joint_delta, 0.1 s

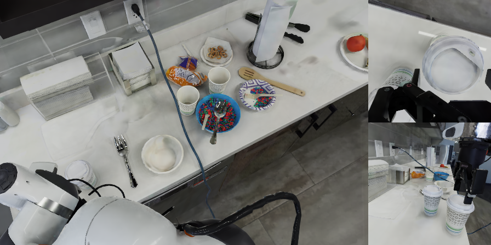R joints 0 16 56 -120 -18 129 24, 336 461 142, 1 0 -100, -67 74 -1, 88. Camera 169 91 1052, 45 0 -89, -1 -100 0

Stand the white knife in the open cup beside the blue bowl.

R439434520479570493449501
